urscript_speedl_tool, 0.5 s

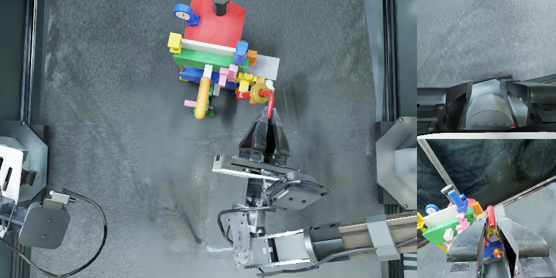R 92 488 78, 17 6 98, 91 37 -18, 8. L -294 499 -47, 0 100 1, -27 1 -96, 33. Camera 719, -1 100 8, 100 1 0

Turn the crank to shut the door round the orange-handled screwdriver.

speedl(in_tool([0.000, -0.016, -0.001, -0.01, 0.00, -0.15]), a=5) # right
rq_move(231) # right
speedl(in_tool([0.000, 0.000, 0.000, 0.00, 0.00, 0.00]), a=5) # left
rq_move(113) # left
